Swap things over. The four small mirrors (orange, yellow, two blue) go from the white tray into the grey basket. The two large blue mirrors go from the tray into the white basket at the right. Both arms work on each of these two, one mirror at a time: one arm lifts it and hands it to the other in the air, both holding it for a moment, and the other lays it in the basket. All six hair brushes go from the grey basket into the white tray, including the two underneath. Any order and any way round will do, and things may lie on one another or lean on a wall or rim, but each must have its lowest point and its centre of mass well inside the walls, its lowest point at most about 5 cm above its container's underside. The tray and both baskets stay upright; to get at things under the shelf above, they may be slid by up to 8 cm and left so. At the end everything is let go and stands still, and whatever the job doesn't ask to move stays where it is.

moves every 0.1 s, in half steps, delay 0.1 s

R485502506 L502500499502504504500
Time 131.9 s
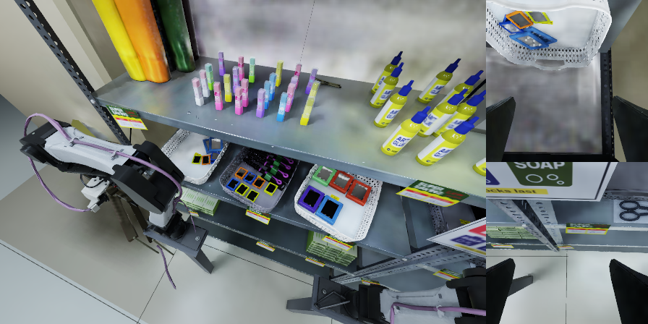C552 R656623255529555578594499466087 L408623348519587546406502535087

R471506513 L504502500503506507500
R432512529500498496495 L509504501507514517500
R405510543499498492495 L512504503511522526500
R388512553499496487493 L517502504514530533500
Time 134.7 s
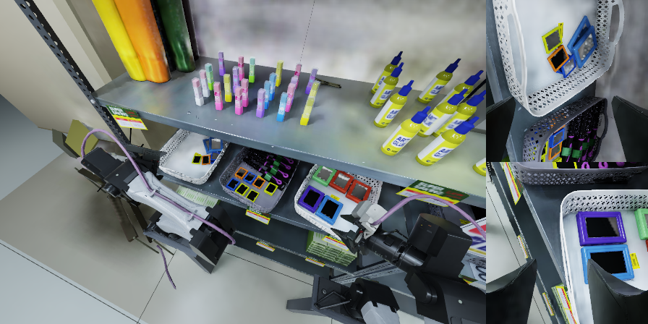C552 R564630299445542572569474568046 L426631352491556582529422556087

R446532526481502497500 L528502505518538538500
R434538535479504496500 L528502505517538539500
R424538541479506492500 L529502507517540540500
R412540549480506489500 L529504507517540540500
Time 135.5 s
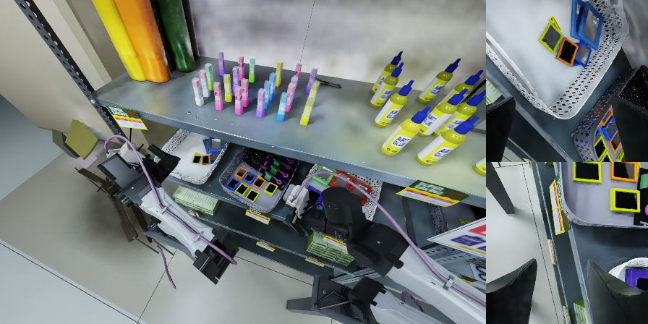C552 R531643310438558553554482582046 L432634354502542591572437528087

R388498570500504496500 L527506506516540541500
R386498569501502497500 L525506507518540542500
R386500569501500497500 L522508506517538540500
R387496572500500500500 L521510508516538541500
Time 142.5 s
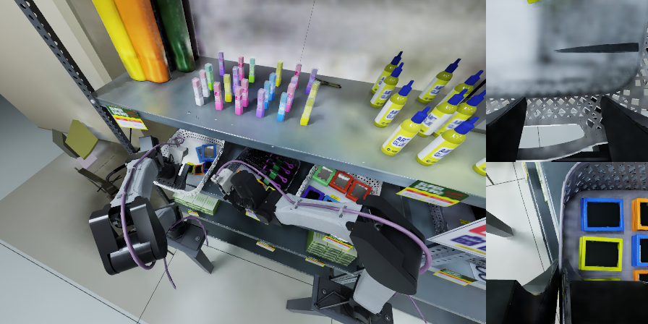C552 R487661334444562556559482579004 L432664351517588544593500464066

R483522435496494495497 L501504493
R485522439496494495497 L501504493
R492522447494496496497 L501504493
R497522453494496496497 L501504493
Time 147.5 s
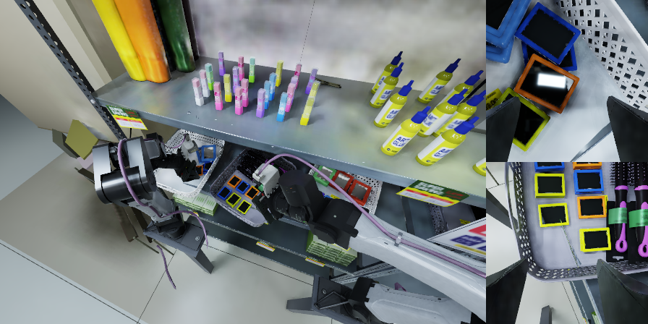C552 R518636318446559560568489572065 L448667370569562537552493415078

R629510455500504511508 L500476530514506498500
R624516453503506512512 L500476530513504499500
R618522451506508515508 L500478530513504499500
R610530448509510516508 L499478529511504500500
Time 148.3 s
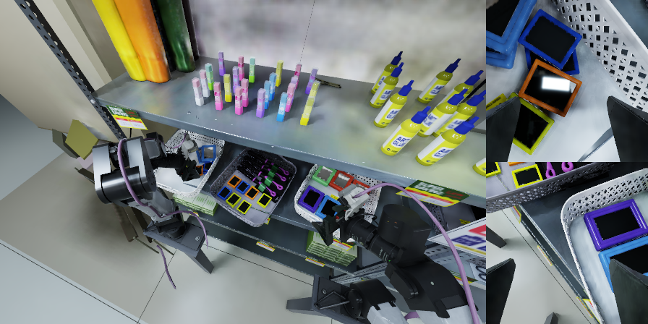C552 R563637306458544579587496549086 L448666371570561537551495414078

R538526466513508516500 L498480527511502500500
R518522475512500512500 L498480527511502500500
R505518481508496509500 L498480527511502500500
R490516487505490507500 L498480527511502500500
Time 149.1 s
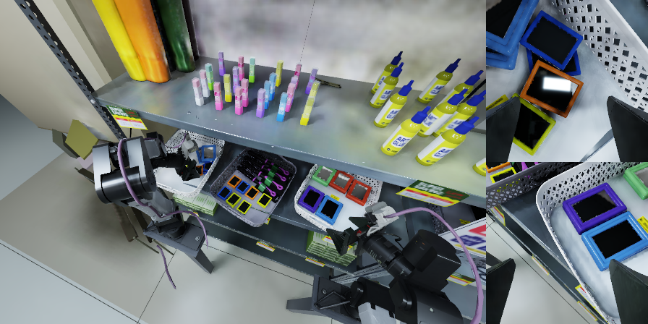C552 R572639301464534587592500538086 L448666372569561538551496414078

R494520496 L500488515506502498500
R497520497 L501494508
R497520497 L500498504
R495520498 L500498504
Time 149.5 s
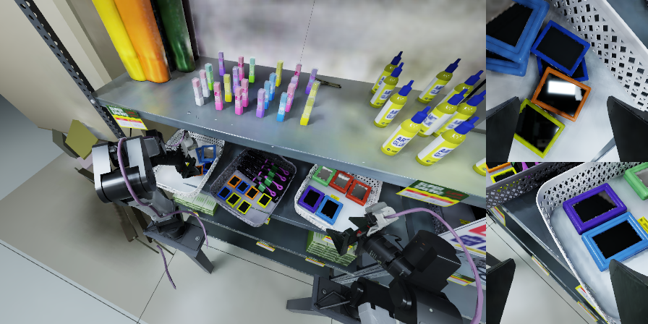C552 R572639301464534587592500538086 L448664374570560539550498413078

R494520496 L500498504
R497518497 L500498504
R497518497 L498498505
R495518498 L500498504
R494518496 L500498504
R495518498 L500498504
R497518497 L500498504
R497518497 L500498504
R495518498 L500498504
R494518496
R497518497
R497518497
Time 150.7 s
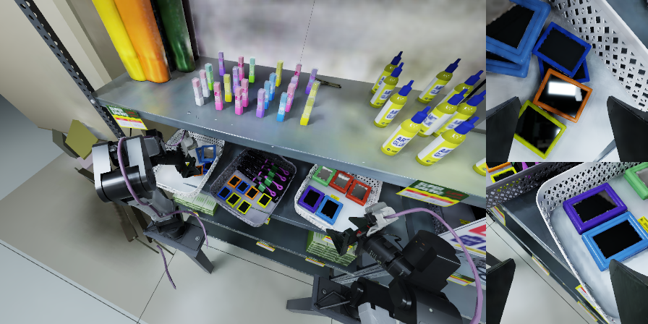C552 R572639301464534587592500538086 L448664374570559539550498413078

R495518498
R494518496
R495518498
R497518497
R497518497
R495518498
R494518496 L500508500497500503500
R497518497 L501518502492498508500
R497518497 L500532504491498510500
R495518498 L495546504488496514500
R494518496 L493552499488494512500
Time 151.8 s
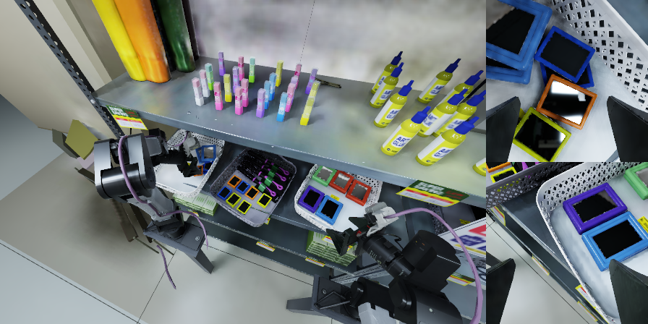C552 R572639301464534587592500538086 L449666376570561538548500412078

R495518498 L493554490487494510500
R497518497 L494548481485494506500
R497518497 L497546473485494504500
R495518498 L499534472487496501500
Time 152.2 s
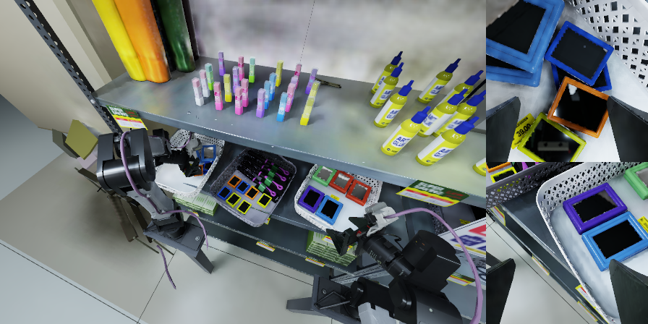C552 R572639301464534587592500538086 L448670379567563539548502412078

R494518496 L499528472489498500500
R497518497 L499528472489498500500
R497518497 L499528472489498500500
R495518498 L499526472490498502500
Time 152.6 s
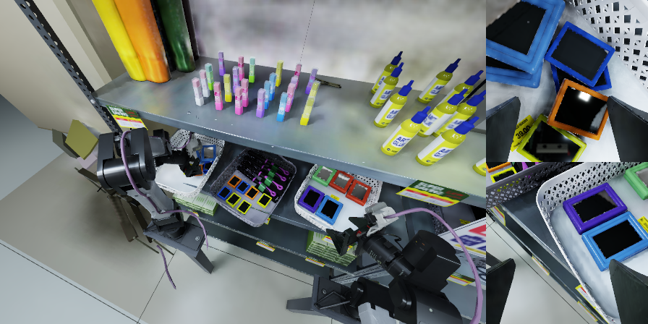C552 R572639301464534587592500538086 L449670379568563539548502413078

R494518496 L499526472490498502500
R497518497 L499528472490498502500
R497518497 L499528472490498502500
R495518498 L499526472490498502500
R494518496 L498528470490498502500
R495518498 L497528473490498502500
R495518498 L499528472490498502500
R497518497 L499528472488498503500
R497518497 L498528470488498503500
R495518498 L496528471488498503500
R494518496 L496526471490498502500
R497518497 L497526473490498502500
R497518497 L499528472488498503500
R495518498 L499528472488498503500
R494518496 L498528470488498503500
R495518498 L496526471488498503500
R497518497 L496526471488498503500
R497518497 L497526473490498502500
R497518497 L497526473490498502500
R494518496 L499528472488498503500
R494518496 L499528472488498503500
R494518496 L496528471488498503500
R495518498 L495518483493498503500
R495518498 L495510493498498505500
R497518497 L494518485495498504500
R497518497 L491526478492496506500
R495518498 L489534470490496507500
R494518496 L490540461488496507500
R497518497 L491542458487496506500
R497518497 L490546456486496508500
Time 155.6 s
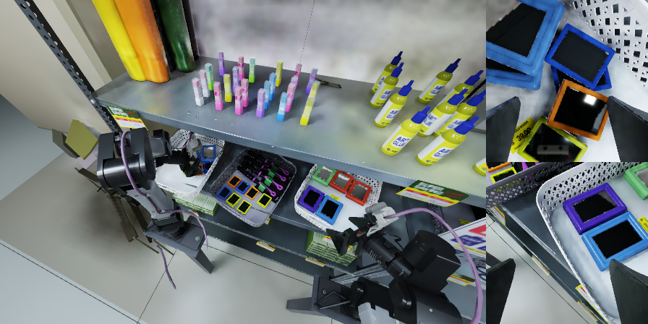C552 R572639301464534587592500538086 L449670379568561539548503412078

R495518498 L492542456485498506500
R494518496 L496540456485498504500
R495518498 L494540457485498506500
R497518497 L494540457485496506500
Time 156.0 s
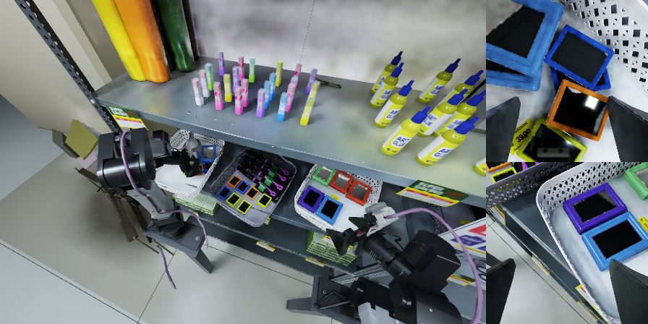C552 R572639301464534587592500538086 L449670379569560540548503412078

R497518497 L493540457485496506500
R497518497 L493540459483496507500
R495518498 L492540460483496507500
R494518496 L492540460483496507500
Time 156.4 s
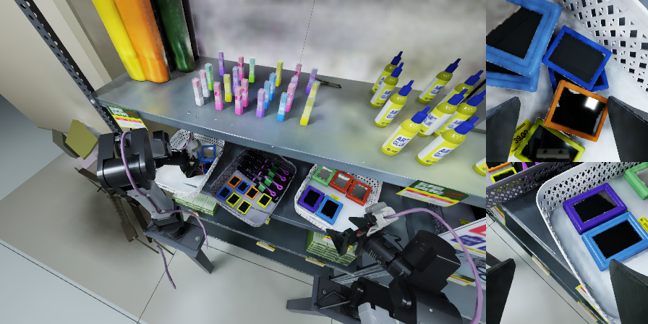C552 R572639301464534587592500538086 L450670379570560540547503412078

R495518498 L492540460483496507500
R495518498 L492540460483496507500
R497518497 L492540460483496507500
R497518497 L490536467486496508500
R495518498 L491524478490496507500
R494518496 L491522478490496507500
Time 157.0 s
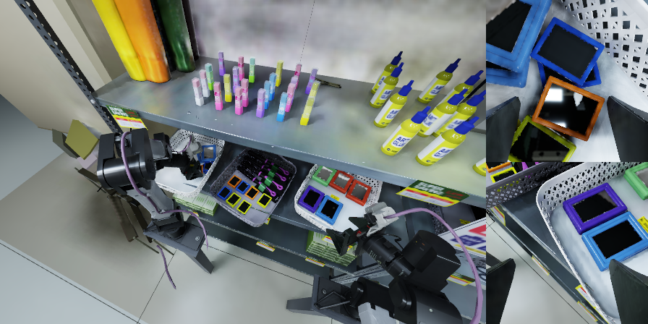C552 R572639301464534587592500538086 L450672377569561538547501412078

R497518497 L491522478492496506500
R497518497 L491522480492496506500
R495518498 L491522480492496506500
R494518496 L491522480492496506500
R497518497 L492522477490496507500
R497518497 L491522478492496506500
R495518498 L491522480492496506500
R494518496 L491522480492496506500
R495518498 L491522478490496507500
R497518497 L491522480490496507500
R497518497 L491522480492496506500
R495518498 L491522480492496506500
R494518496 L491522480490496507500
R497518497 L491522478490496507460
R497518497 L491522480492496506460
R495518498 L491522480490496507460
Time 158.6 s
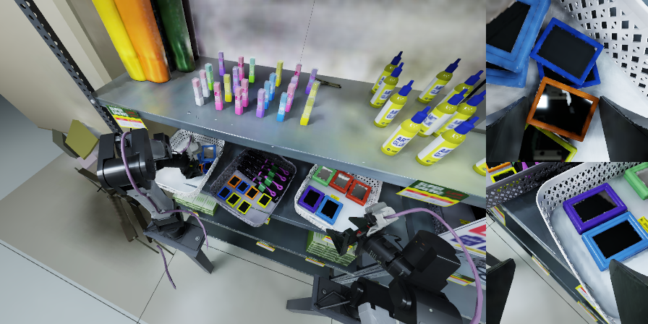C552 R572639301464534587592500538086 L450672377570561538547501412063

R494518496 L491522480490496507460
R497518497 L491522480490496507460
R497518497 L491522480490496507490
R495518498 L491522480490496507490
R494518496 L491522480490496507490
R495518498 L491522480490496507490
R495518498 L493500490496498502490
R497518497 L497480499502500495490
R497518497 L494456501506500493490
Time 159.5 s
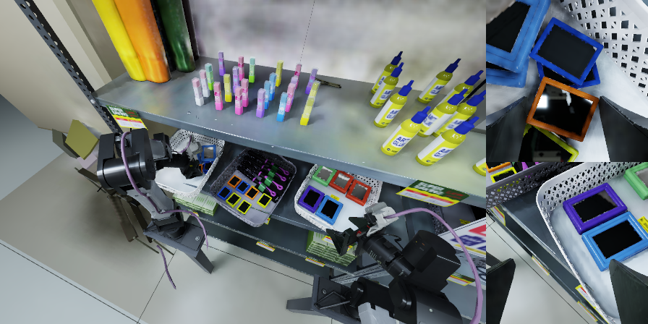C552 R572639301464534587592500538086 L450672376570561538547501412063

R495518498 L491432504509498490490
R494518496 L488424514515498489490
R497518497 L490422528523500488490
R497518497 L497440528522502491490
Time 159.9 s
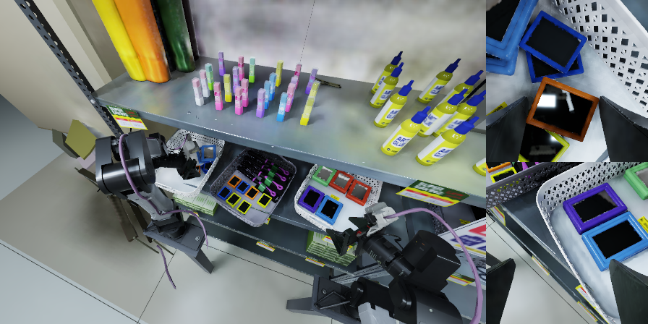C552 R572639301464534587592500538086 L448668373571560536548495412063

R495518498 L501454523518502492490
R494518496 L502460521515502496490
R497518497 L500462520514500496490
R497518497 L500462520514500496490
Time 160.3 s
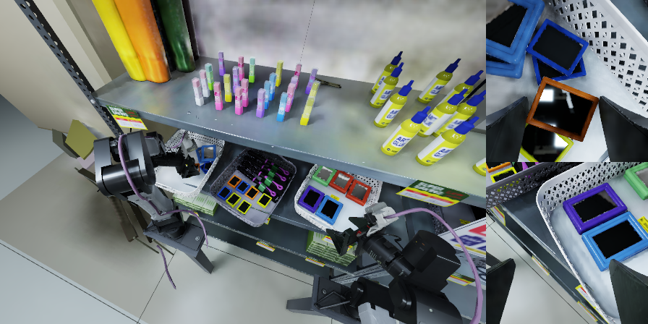C552 R572639301464534587592500538086 L448666373573558537547497412063

R495518498 L500464520514500496490
R494518496 L500464520514500496490
R495518498 L500464520513500494490
R495518498 L500464520513500494490
R497518497 L500464520513500494490
R497518497 L500464520512500497490
R497518497 L500464520512500497490
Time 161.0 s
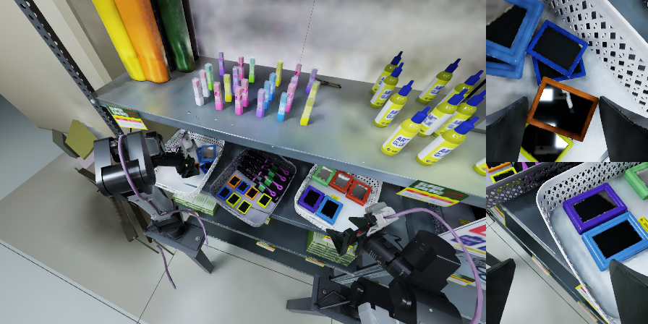C552 R572639301464534587592500538086 L448666374573557537547497412063

R495518498 L501470517512500497490
R494518496 L501476513507498497490
R495518498 L500478511507498497490
R497518497 L500478511507500497490
R497518497 L500480511507500497490
R495518498 L500480511507500497490
R494518496 L500480511507498497490
R497518497 L500480511507498497490
R497518497 L500480511507498497490
R495518498 L500480511507500497490
R494518496 L500482511507500497490
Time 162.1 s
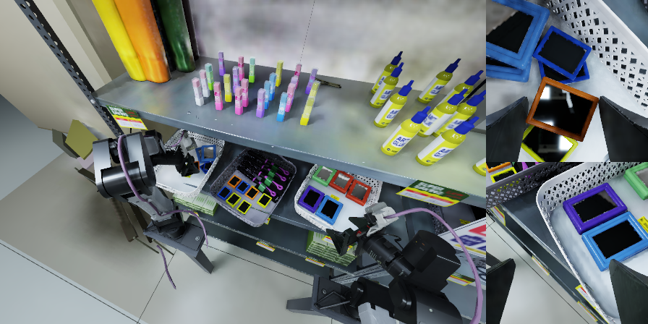C552 R572639301464534587592500538086 L448664375573556538547499412063

R495518498 L500480511507498497490
R497518497 L500482511506498498490
R497518497 L500482511506498498490
R495518498 L500482511506500498490
R494518496 L505482511506496498490
R497518497 L510482513504494498490
R497518497 L525458528507488495490
R495518498 L540442537505482491490
R494518496 L559432540501476487490
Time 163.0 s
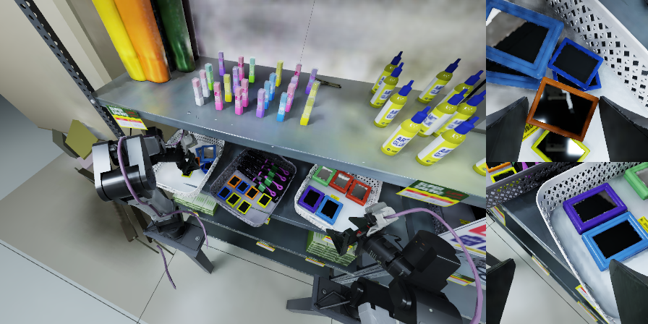C552 R572639301464534587592500538086 L449660380572554544549506413063

R495518498 L569434538495470483490
R497518497 L590452531484468483490
R497518497 L601468526478466483490
R497518497 L610490518473466488490
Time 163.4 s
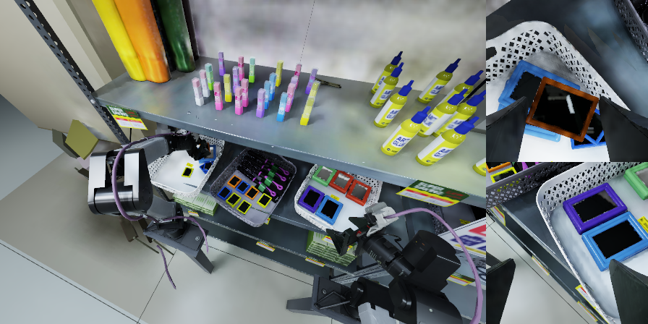C552 R572639301464534587592500538086 L463648388571547553554511417063

R494518496 L611498515475464491490
R494518496 L612506502476462495490
R495518498 L609506495480460498490
R495518498 L595500472487458499490
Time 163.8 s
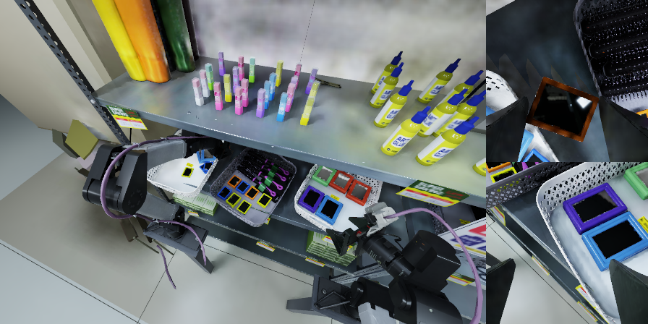C552 R572639301464534587592500538086 L486649386569551552560501420063

R497518497 L581496456492454501490
R497518497 L551502432496452502490
R495518498 L523508416498452501490
R494518496 L488526407499452503490
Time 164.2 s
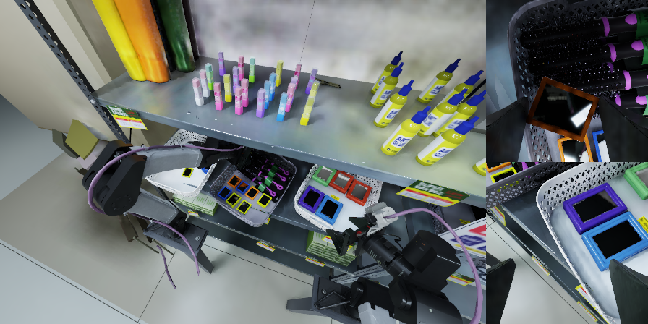C552 R572639301464534587592500538086 L503651373562556555567499426063

R497518497 L469540409497454503490
R497518497 L456548419497456503490
R495518498 L452544429500460500490
R494518496 L456542447502464499490
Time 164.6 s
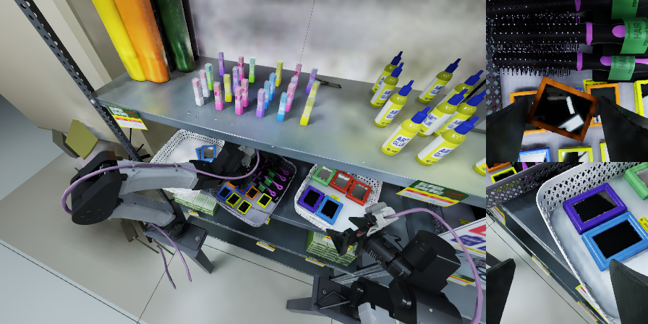C552 R572639301464534587592500538086 L502658355552560560575500434063

R495518498 L460542458503468497490
R497518497 L471542484503472497490
R497518497 L481540502505476496490
R495518498 L490530513505482496490
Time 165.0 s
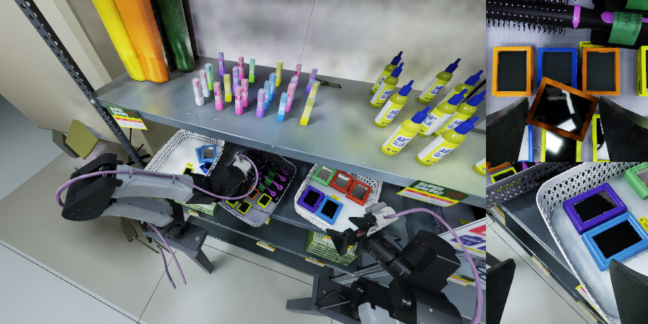C552 R572639301464534587592500538086 L498665347546561564581500441063

R494518496 L488530512503488501490
R497518497 L489518509503490501490
R497518497 L487512506503492501490
R495518498 L487508506503492501490
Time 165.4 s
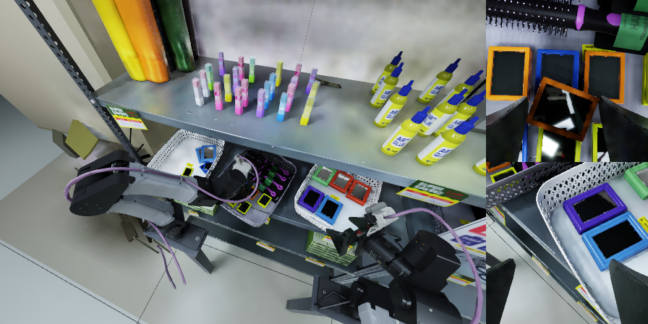C552 R572639301464534587592500538086 L498668348545560566583500444063

R494518496 L489506505502492499490
R497518497 L489504505502492499490
R497518497 L489504505502492499490
R495518498 L489504505502492499490
R494518496 L489504505502492499490
R495518498 L489504505502492499490
R497518497 L491504504502492499490
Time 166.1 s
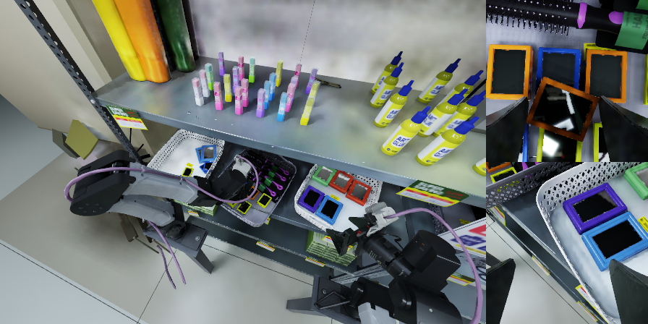C552 R572639301464534587592500538086 L498669348544560566583500444063

R497518497 L493502505502494499490
R495518498 L497500503
R494518496
R497518497
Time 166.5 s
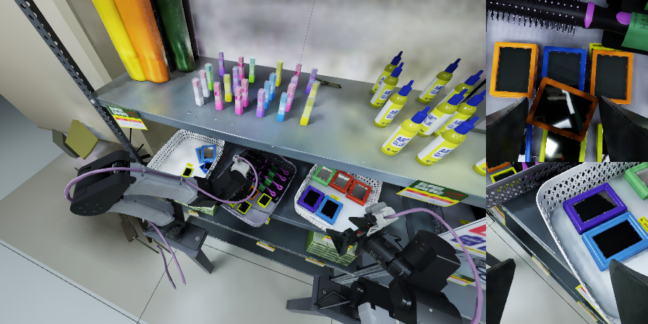C552 R572639301464534587592500538086 L497669348543560568584500447063

R497518497
R495518498
R495518498
R497518497
R497518497
R495518498
R494518496
R495518498
R497518497
R497518497
R495518498
R494518496
R497518497
R497518497 L500500500500500500514
R495518498 L500500500500500500511
R495518498 L500500500500500500509
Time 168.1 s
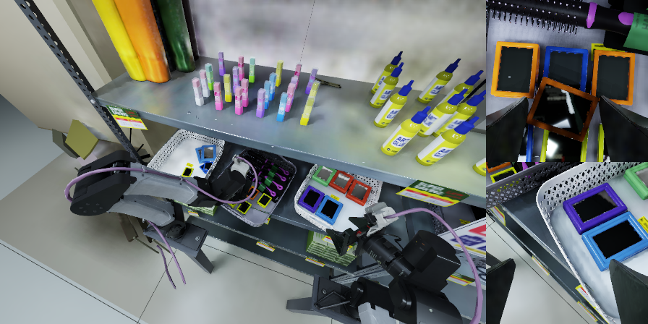C552 R572639301464534587592500538086 L497669349542560568585501447069

R497518497
R497518497
R495518498
R495518498
R497518497
R497518497 L498490494
R495518498 L495482489
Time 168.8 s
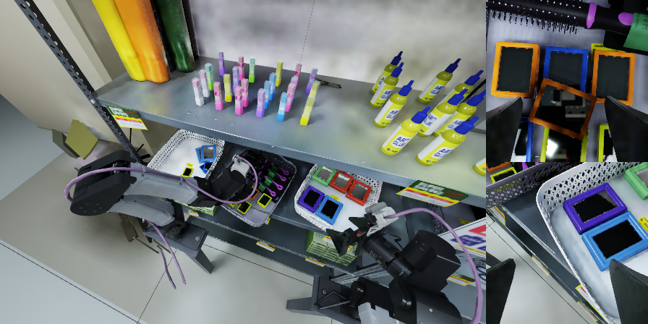C552 R572639301464534587592500538086 L497669348542560568585501447074

R494518496 L492452497503498497500
R495518498 L496422506505496491500
R497518497 L501396543510488487493
R497518497 L507380573512484482493
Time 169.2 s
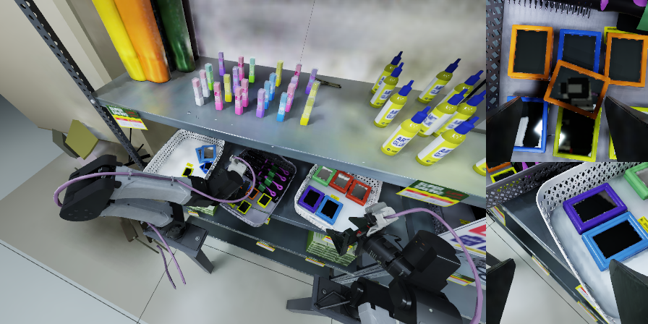C552 R572639301464534587592500538086 L492666347539562568585504448072

R497518497 L489392601513480486491
R495518498 L473410605511482491494
R494518496 L455436602508486494495
R495518498 L447452599506488493500
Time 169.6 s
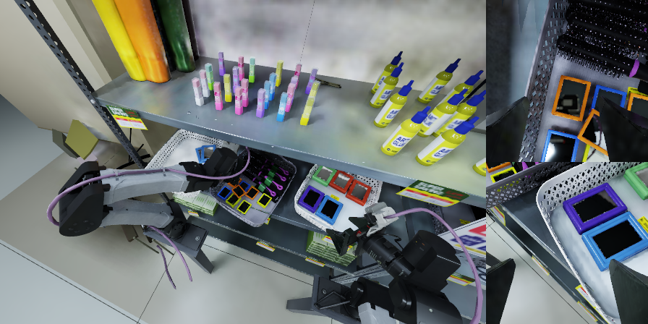C552 R572639301464534587592500538086 L487653363529556577593500464062

R495518498 L434466589504490494500
R497518497 L428472581504492494500
R497518497 L418474563502494495500
R497518497 L411480547500494496500
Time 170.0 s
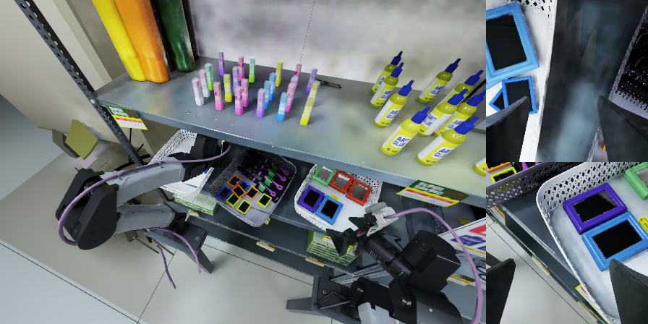C552 R572639301464534587592500538086 L471651378517555582598499480061

R495518498 L407496521495498498500
R494518496 L406508499488500498500
R495518498 L416530477483504501500
R497518497 L430550463479508502500
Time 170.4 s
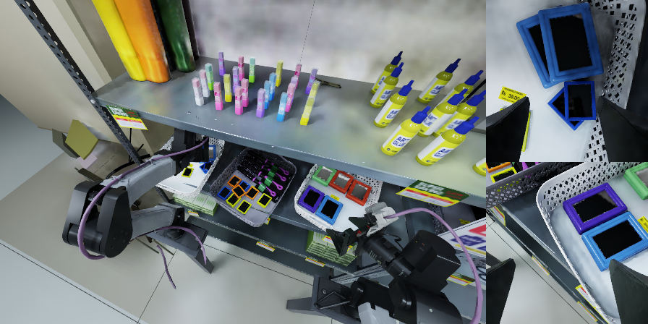C552 R572639301464534587592500538086 L451653383507560580600498493061

R497518497 L443558455480510504500
R495518498 L451554456482510503500
R494518496 L468536466488512503500
R497518497 L482524477492512501500
